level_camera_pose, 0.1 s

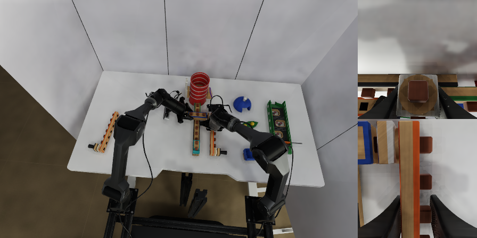R 179 965 497, 4 96 26, 100 -2 -8, 27. L 67 960 565, 70 71 -4, 7 -1 100, 31. Camera 993, 1 87 49, 100 -1 0
R545741374504596526600498492027 L517740391570571496507499600031

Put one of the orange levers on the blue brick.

R544741374503596526600499493000 L516740391570571495507500600000
